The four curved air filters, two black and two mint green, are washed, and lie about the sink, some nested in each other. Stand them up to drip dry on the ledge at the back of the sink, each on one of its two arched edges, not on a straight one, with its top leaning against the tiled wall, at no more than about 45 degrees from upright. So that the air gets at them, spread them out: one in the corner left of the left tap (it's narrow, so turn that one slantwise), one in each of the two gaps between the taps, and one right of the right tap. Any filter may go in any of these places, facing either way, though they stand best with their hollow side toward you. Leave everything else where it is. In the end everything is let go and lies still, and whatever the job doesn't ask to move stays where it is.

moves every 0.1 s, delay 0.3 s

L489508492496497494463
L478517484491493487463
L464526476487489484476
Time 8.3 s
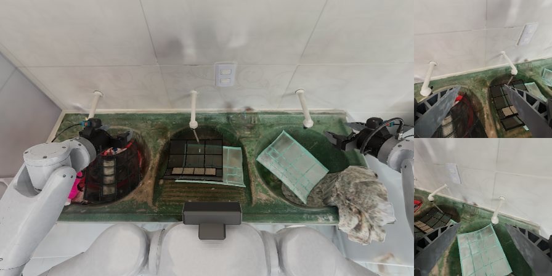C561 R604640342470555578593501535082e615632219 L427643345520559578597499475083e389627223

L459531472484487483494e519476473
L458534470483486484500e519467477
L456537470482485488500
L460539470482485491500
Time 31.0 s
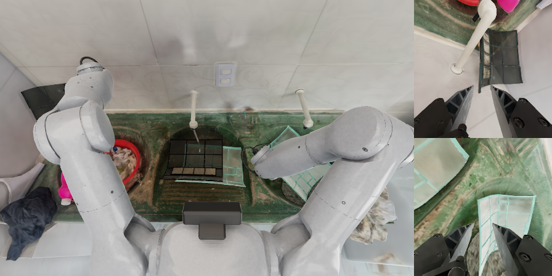C561 R567713342527588538568454557034e579585301 L367653400434563542429466439031e436584305

R500505502
R499506501499500498500
R499505501499500498500
R499505502500499498500
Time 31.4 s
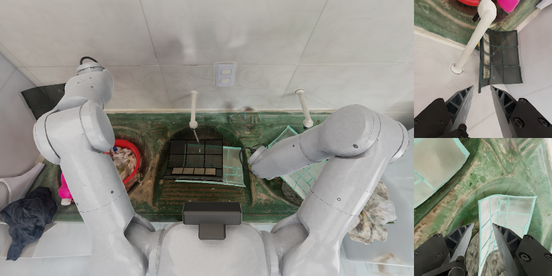C561 R566715343529587539566452558034e577587303 L367653400434563542429466439031e436584305

R500505501500499497500
R499505501
R500505501
R501505502499500499500
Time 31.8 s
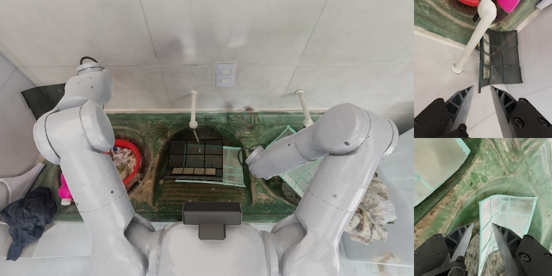C561 R566717344532586539565450558034e575589306 L367653400434563542429466439031e436584305

R501505502
R501506501
R501505501500500499500
R501505501
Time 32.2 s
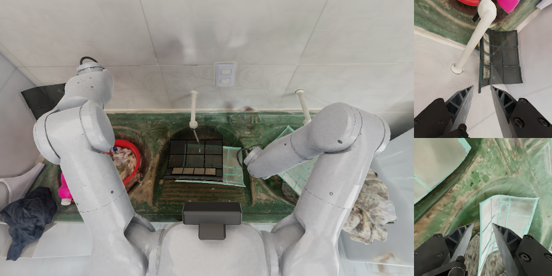C561 R566719345533586538564450558034e573590308 L367653400434563542429466439031e436584305

R501505501
R502505501
R502504502
R502504502
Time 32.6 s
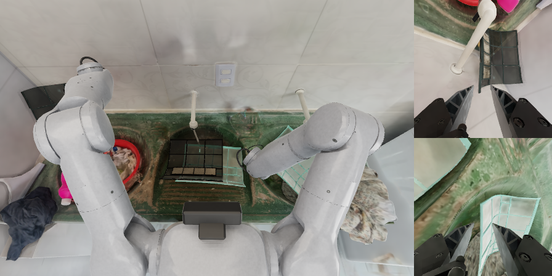C561 R567721345534586538563449558034e573592309 L367653400434563542429466439031e436584305

R502505502
R502505501
R502505501
R502505501
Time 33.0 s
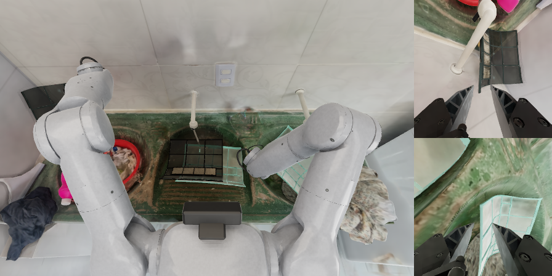C561 R567722346534586538563449558034e573594310 L367653400434563542429466439031e436584305

R502505501
R502505501
R502505501
R502505501
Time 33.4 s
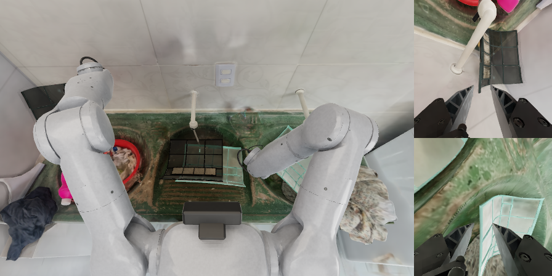C561 R568724347534586538563449558034e573595311 L367653400434563542429466439031e436584305

R502505502
R502504502
R502503501500500500466
R501502500500500500466
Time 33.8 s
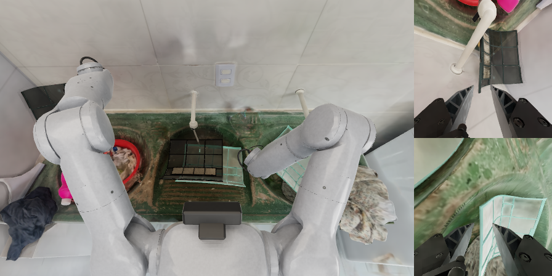C561 R569725348534586538563449558034e573596312 L367653400434563542429466439031e436584305

R501501499500500500480
R501501499499500500486
R501501500499500500486
R501501500500500500486
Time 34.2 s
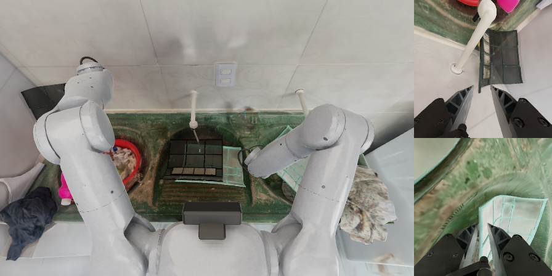C561 R569726348534586538563449558015e573597312 L367653400434563542429466439031e436584305

hold
hold
hold
hold
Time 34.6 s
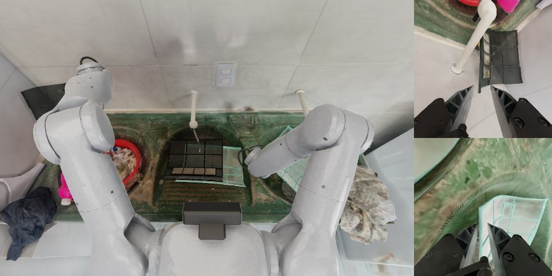C561 R569726348534586538563449558015e573597312 L367653400434563542429466439031e436584305

R500495500503500497490
R500490500506500494490
R497488499506500493490
R497489498506500493488
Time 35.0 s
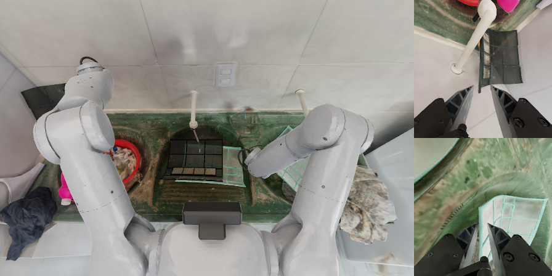C561 R570725348536584540563447557014e572597312 L367653400434563542429466439031e436584305

R496488499507499493490
R495488498507499492492
R493486499507499492493
R491485500508499492495
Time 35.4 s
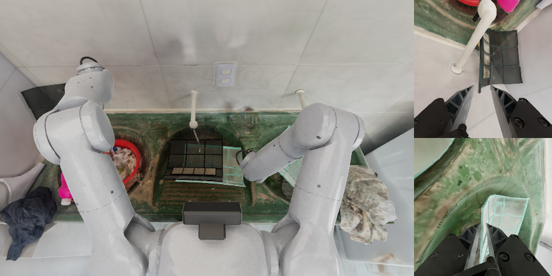C561 R570720349545575548557434550008e567597314 L367653400434563542429466439031e436584305

R490483501507499492500
R490484500506500492500
R486481502504499495500
R482480504502499497496
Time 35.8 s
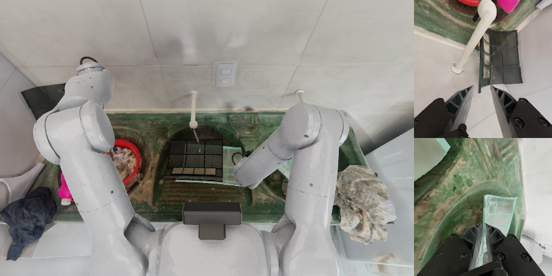C561 R568713349554563555548423541005e560597315 L367653400434563542429466439031e436584305

R481476506e479480489
R480476507e479477486
R487483507
R495492504
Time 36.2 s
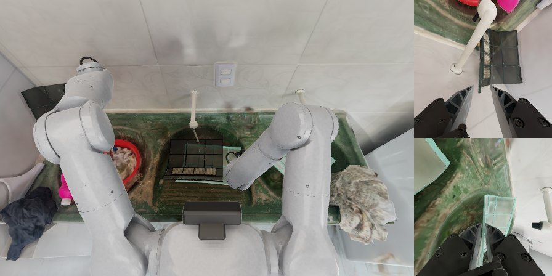C561 R562706350557559557545419539005e554595314 L367653400434563542429466439031e436584305

R500498501
hold
hold
hold
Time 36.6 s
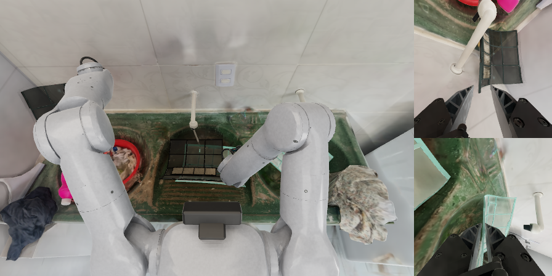C561 R559702351557558558544419538005e550590312 L367653400434563542429466439031e436584305

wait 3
R508493507494497497496 L510508492496498493515
R516486514488494494496 L521516484492496487515
R527479518487494493496 L528519480492494482509
R531479516487495492496 L531522476492493479500
R537483508488498491496 L531521474493493478500
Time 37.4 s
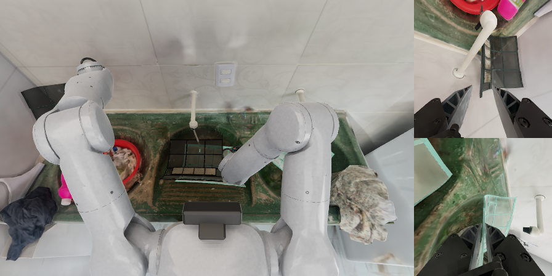C561 R561700353557561555537421549005e552588309 L371657396439571536427468439044e436584304

R539487503490499490496 L530520474493493478500
R542493494493502490496 L530520471494492478500
R543496488496504490496e493497498 L530520470495492478500
R543498483499506490496e487500502 L533521466495492477500
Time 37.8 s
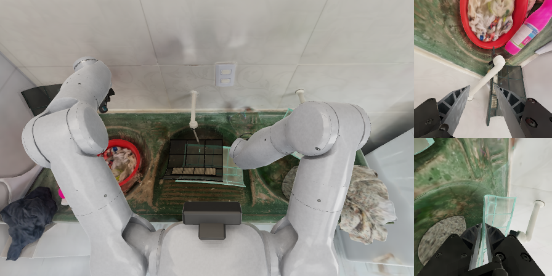C561 R575694356562564547524429566005e558582304 L384666385461590520427483434046e433582301

R542497481501506490496 L534521463495491476500
R541497480504508490496 L535520460495490477500
R542497478507509491496 L533520459496490478500
R541492481510509491496 L534519458497491479500e470498470
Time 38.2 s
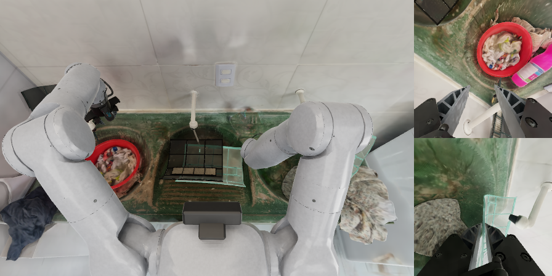C561 R592692351573555541519427565005e557582304 L398675372491599510433501426046e426581296

R542487482512510491496 L534518457498491480500e467500466
R540480489515509492496 L537515458499491480500
R539475493516509492496 L536514457500491481500
R537468500519509493496e500499499 L536513457501492482500
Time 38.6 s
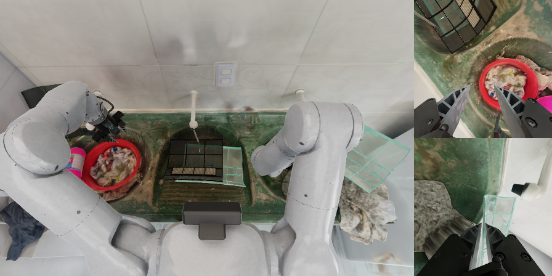C561 R609688344584539537517415550005e557584307 L412683355519598505446515417046e417579286

R535463507521509494496e498497497 L536513456501493483500
R531455516522507494496 L536513459502492484500e477508460
R528452521523506495496 L536513461503492485500e479511461
R523455523523504497496 L536512468504493486500
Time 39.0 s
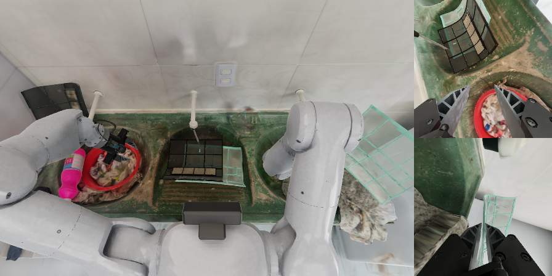C561 R623676343592521533513404524005e558584307 L426688338542590509461527412046e408580273

R519459523522503498496e496494495 L532512473504493488500
R515462525521503499496e493495496 L528513479504492491500
R512462529520502499496 L527514482504492492500
R509465531522501501496 L526516488505492494500
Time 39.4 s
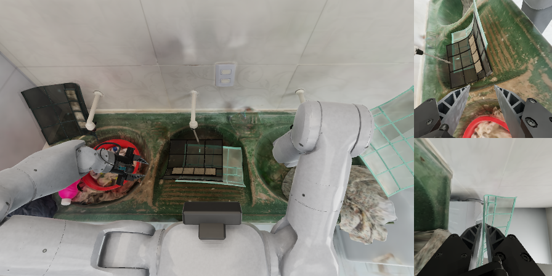C561 R633659351595506531509401492005e559582304 L438693325556581519477538410046e401583261

R508468531523501503496 L524517492504491495500
R503474535524500506496e503502502 L516510495502495496500
R499478539526499507496e504505504 L507503496
R491491543525498510496
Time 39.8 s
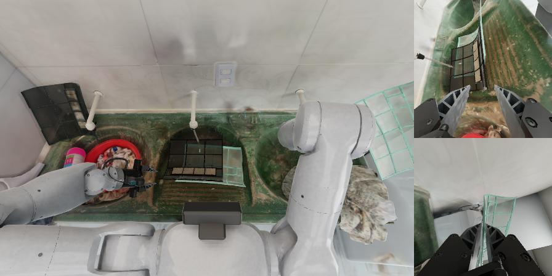C561 R637645363595498530509408463005e559581304 L448700320558574532491545411046e398586257

R487504542525497514496
R483517537520496516496
R481524530516497516496
R483526522511497513496
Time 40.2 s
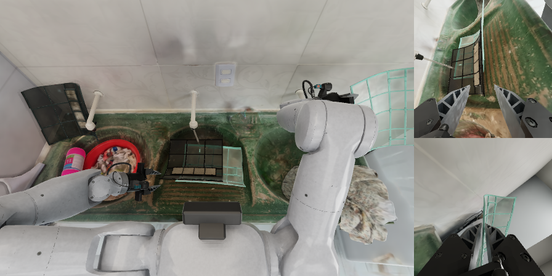C561 R634640380595500532523430433005e561583305 L449701319559573533493545411046e397588256

R485524518507497511496e520512505
R490522514504498507496e519514506
R494521513502500505496
R495519512
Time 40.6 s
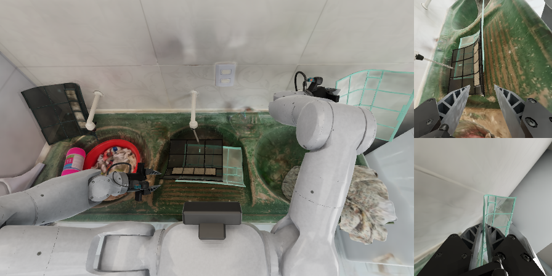C561 R626648390592511538538448424005e565588308 L449700319560573533493546411046e397588256

R495516513
R495515513
R495514513e503518509
R494515513e504519509
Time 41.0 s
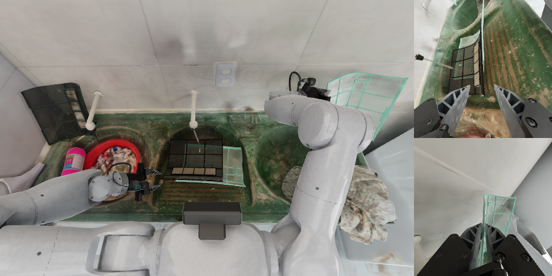C561 R624655395591514538540451422005e568594311 L449700319560573533493546411046e397588256

R497516512
R499511507
R499505503
R498502502
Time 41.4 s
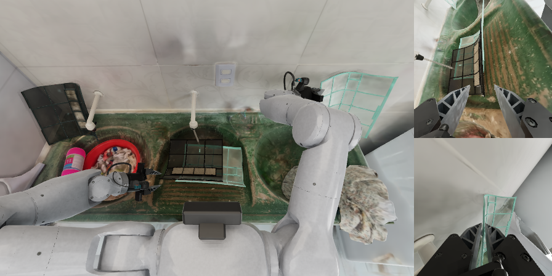C561 R622660401591514538540451422005e568600315 L449700319560573533493546411046e397588256

R498502502
R499502502
R499502501
R499502501
R499502501
R499502501
R499501501
hold
R498501501500499501528 L507509504
R498501501500499501528 L514517508500499500500
R501499498501501500520 L515518509
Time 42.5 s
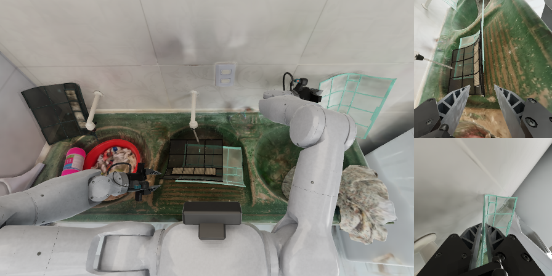C561 R622660401592514537539451422005e568602316 L449700319560573533493546411046e396590257

R501498497 L513515507500499499500
R492498495 L510513506
R484497492 L509512505
R474495490 L508511505
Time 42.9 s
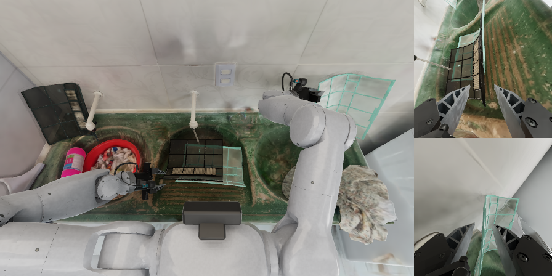C561 R621661402591514539540452422031e567601316 L454707322559573534494546411046e391597260

R470494488 L508511505
R471494490 L505507504500500500460
R475495491 L502503502500500500460
R486497495 L499502501500500500468
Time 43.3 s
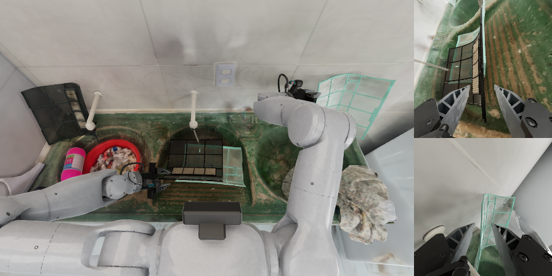C561 R613660397591514538540452422031e565599315 L458711324559573534494546411046e388604261

R495499499 L499502500500500500487
L499502499
L499502499
L499502499
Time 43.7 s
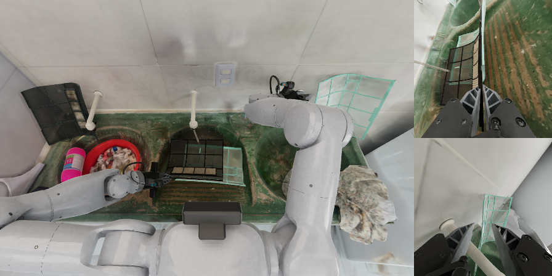C561 R607659395591514538540452422031e562596314 L459711325560572535495547412004e387606262

L499502498
L499502498
L499502499
L499501499
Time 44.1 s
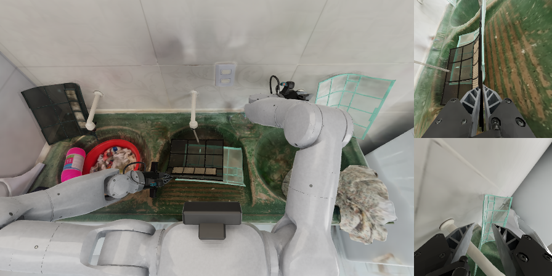C561 R607659395591514538540452422031e562596314 L459712325560572535495547412004e387606262

L499501499
L499494501
L500488502
L499481505
L500476508
L495473510
L492471510
L481474509
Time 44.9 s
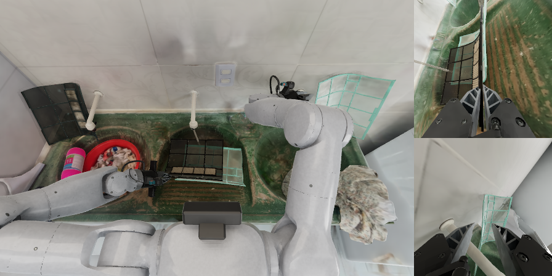C561 R607658395591514538540452422031e562596314 L458707325559573533495544411004e389601261

L472478508
L467482507
L468484505
L481490505
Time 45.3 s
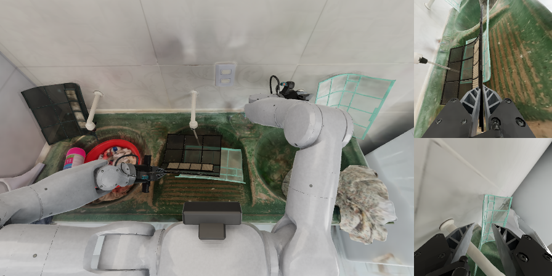C561 R607658395591514538540452422031e562596314 L452698327560573532494545411004e393593258

L494494505e500500494
L501495504
L502495504
L502496504
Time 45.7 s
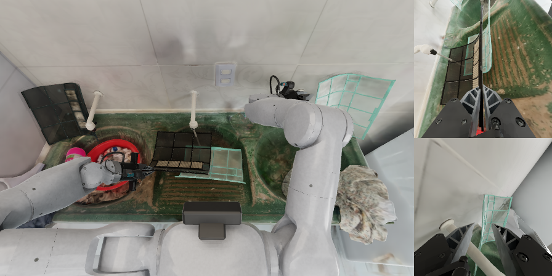C561 R607658395591514538540452422031e562596314 L443695327559574533494545411003e396589255

L502496504
L502497503
L501498502
hold
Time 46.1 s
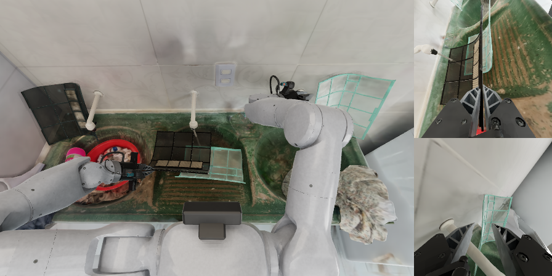C561 R607658395591514538540452422031e562596314 L444694328559573533494545411003e396589254

hold
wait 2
R487503494495495504514 L492500509503500504497
R474506488490489507514 L483500518505500508497
R464506483488486509508 L476499524508500512497
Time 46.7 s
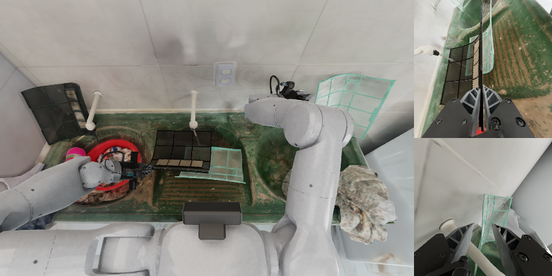C561 R607658395591514538540452422031e563594313 L444694328560573534494546411003e396589254

R460506480488486509500 L474498525510501514497
R455507478487485510500 L471494524512501515497
R453508476486484509500 L468490524514501515497
R452508474487484509500 L465484521516503516497
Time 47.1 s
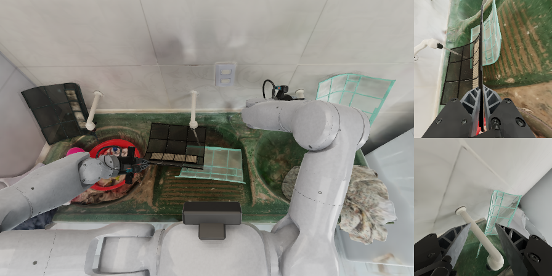C561 R594662390581531550558446439045e565586307 L436693337549576542486554417003e396589254

R451508473487485508500e517488482 L463481517517504517497
R451508473487484508500e520492484 L462477514516506516497
R451509473487484509500 L463475512515508515497
R452508471487483508500 L463473512514511515497
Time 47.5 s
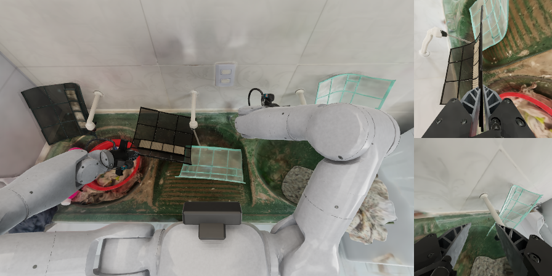C561 R574666380564551558575444465045e568579299 L423687347535574558469567433003e397587251

R452506471488482508500 L464472512512513514497
R452506470488481508500e519499488 L465471515511516514497e495508493
R452505470488481508500e520501490 L466470518510518515497e491513497
R452505469488479509500 L471469524510520515497
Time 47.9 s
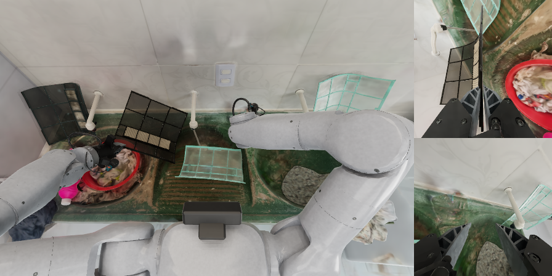C561 R554670368543568559586450495045e574576293 L410677352532567567446571455003e398586247

R453504468488478509500 L475469527509521515497
R454503467488478508500 L482472531508523516497
R454502467489477508500 L488473534508524517497
R454502467490475507500 L498476538508524516497
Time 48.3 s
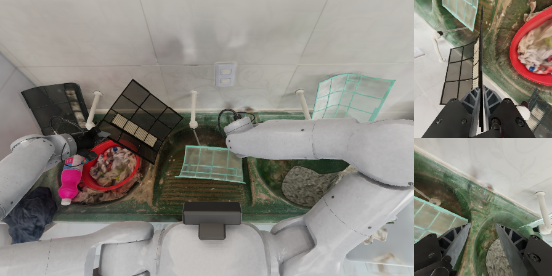C561 R535673356517582555588462530045e581576289 L399665360538566565422560484003e395592249

R454504466490474507500e505504501 L504480540507525516497
R455506465490474505500e499503506 L513488539506525514497e513491556
R457507466492474503500 L517495538505524513497e523484560
R458509467494474502500 L519507532502522513497
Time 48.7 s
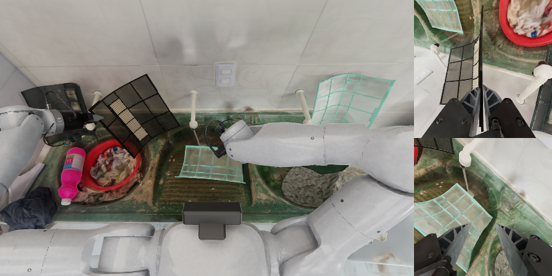C561 R515674343490590543574478564045e584578289 L398655373544569558411539522003e392597261

R461511469496475501500 L520511529502520509497
R465514473499478499500e476499515 L515514524501515505497
R468516475501481498500e469496514 L510515522500511504497
R472518478504483496500 L505516519499505503497
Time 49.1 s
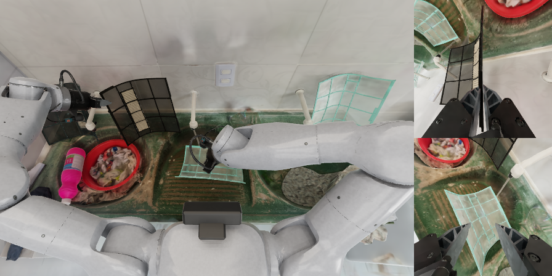C561 R498676330474592529546485588045e581580293 L406653387552571547418524552003e398596281

R474519479505484496500 L502515517
R478521481507485495500 L501513516
R480522483508487495500 L501513516
R488515487505492497500 L501513516
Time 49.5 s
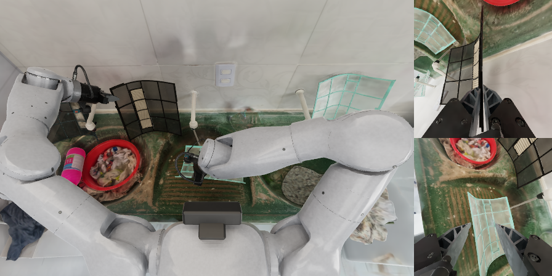C561 R486682323471592527523479595045e570579299 L409658394553573543422522559003e404600294

R496507492501497499500 L500513516
R500501498 L500509510
L501506504
L501502501
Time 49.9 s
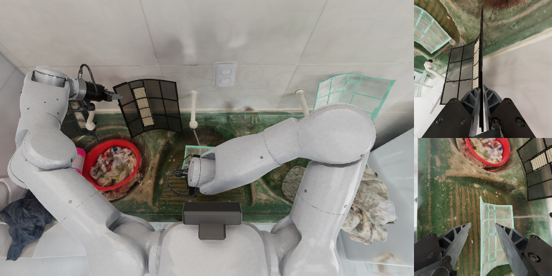C561 R481688319471591531511471595045e560579302 L409662401554573543422522559003e407605300

hold
hold
hold
hold
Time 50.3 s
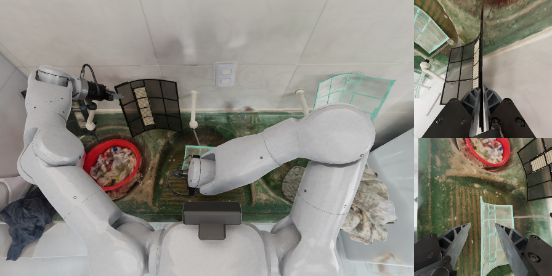C561 R481688318471591531511471595045e560580302 L409663401553573542423522559003e408607303

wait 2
R499511500501499500500 L500499500500501500529
R498521500501498501500 L500499500500501500529
R498529501 L499500500500500500521
R496529504500499500500
R495523506 L495493495
R496519504e483508507 L490486491
